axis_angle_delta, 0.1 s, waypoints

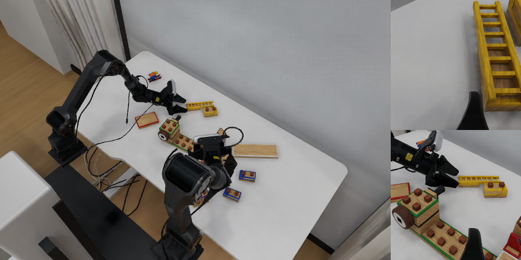R 296 -138 236, 60 71 -36, 76 -64 -1, 53. L 498 162 30, 65 -58 -49, -66 -75 0, 54. Camera -242 -561 1182, 46 40 -79, 66 -75 0

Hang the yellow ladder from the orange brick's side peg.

right position: 0.0 0.0 0.0; rotation: -0.26 0.65 -0.71 0.5; gripper: 5.3
left position: 1.5 -0.9 -0.9; rotation: 0.98 0.11 0.19 1.5; gripper: 5.3
